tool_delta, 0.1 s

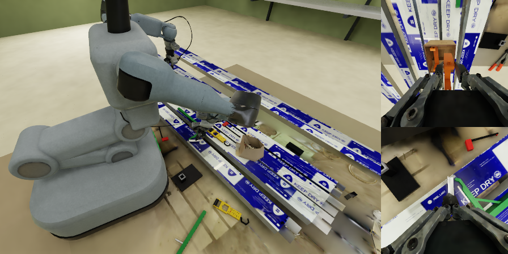R 36 855 733, -37 93 3, -8 -6 100, 0. L -162 645 1265, -8 99 9, -77 -1 -63, 26. Camera 973, 0 71 71, 100 0 0

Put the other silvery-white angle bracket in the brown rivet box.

R510506475499500499499 L500500500500500500483
